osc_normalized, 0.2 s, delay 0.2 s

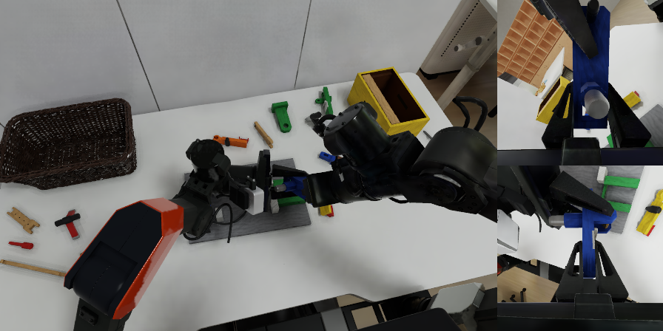R 247 -113 185, 36 36 -86, 13 -93 -33, 12. L 280 -114 154, -26 -97 -1, -62 17 -77, 30. Camera 43 44 671, 49 -11 -86, -22 -98 0

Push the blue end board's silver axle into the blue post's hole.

[0.000, 0.000, 0.000, 0.000, 0.000, 0.000, 1.00, 0.000, 0.000, 0.000, 0.000, 0.000, 0.000, 0.02]
